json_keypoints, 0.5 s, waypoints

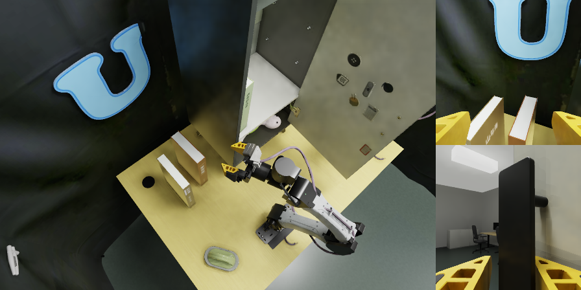R -39 -55 520, -64 61 47, 69 72 1, 29. L 231 403 442, 91 41 1, 41 -91 0, 65. Camera -37 668 1264, 35 -29 -89, -64 -77 0
{"right": {"points": [38.1, -128.0, 464.2, -55.8, -72.6, 519.9, -21.9, -37.2, 520.5]}, "left": {"points": [122.0, 353.1, 441.8, 248.8, 364.0, 442.5, 213.9, 441.1, 442.3]}}

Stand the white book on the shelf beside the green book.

{"right": {"points": [37.4, -127.5, 463.9, -56.6, -72.3, 519.8, -22.6, -36.8, 520.4]}, "left": {"points": [152.1, 439.5, 373.1, 277.5, 417.8, 376.6, 262.8, 501.8, 382.2]}}
